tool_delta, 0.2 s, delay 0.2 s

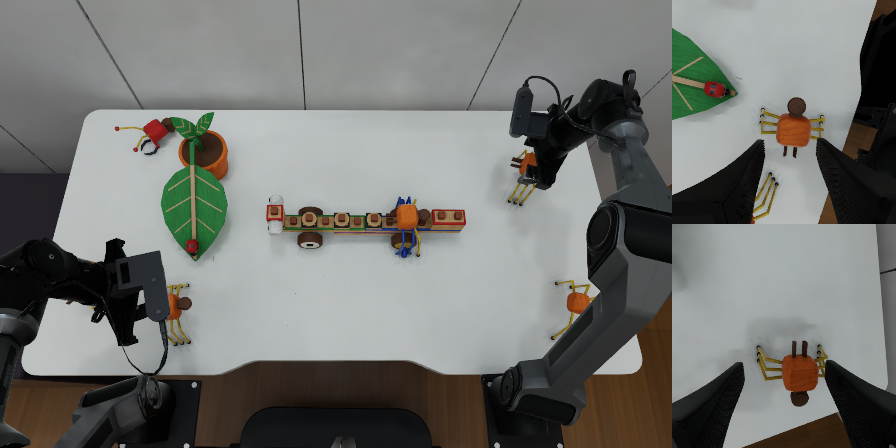R 385 731 435, -9 99 14, 27 -11 96, 76. L -302 711 160, 22 97 9, 28 3 -96, 46. Camera 854, 1 93 38, 100 -1 0

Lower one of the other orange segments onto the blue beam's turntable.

R480512496496501503501 L495504513496502510501
